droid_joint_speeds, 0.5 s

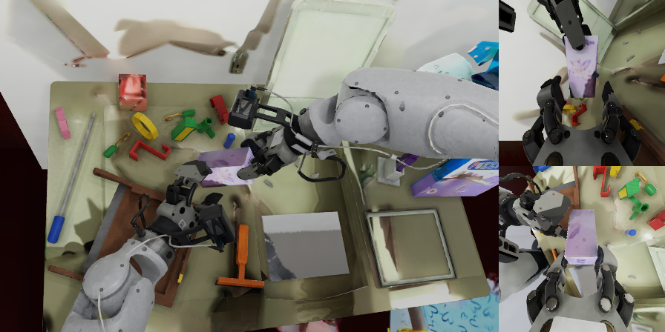R joints 27 -76 -55 -80 35 -27 24, 437 -5 159, -6 56 -83, 87 -38 -32, 53. L joints 95 -77 -71 -95 134 -7 20, 417 59 122, 77 -63 -10, -49 -47 -73, 71. Camera 157 193 866, 35 -26 -90, -10 -97 24

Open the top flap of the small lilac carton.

[0.00, 0.00, 0.00, 0.00, 0.00, 0.00, 0.00, 0.90, -0.10, -0.06, 0.03, 0.09, 0.02, -0.01, -0.02, 0.42]
